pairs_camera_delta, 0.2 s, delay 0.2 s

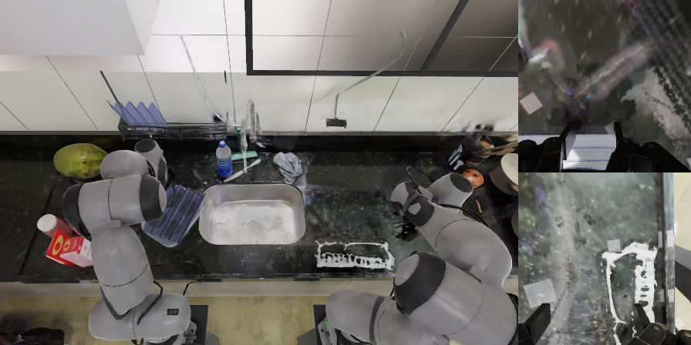R 515 200 1168, -13 50 86, -14 85 -51, 88. L -413 80 1389, -5 50 87, 55 -71 44, 45. Camera 1257, 1 -52 -86

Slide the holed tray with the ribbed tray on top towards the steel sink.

R: position x=+0 y=+0 z=+0 rotation rx=-0.1 ry=+0.0 rz=+0.0 | L: position x=+58 y=+11 z=-3 rotation rx=-0.7 ry=+7.2 rz=+11.2 grip=+1
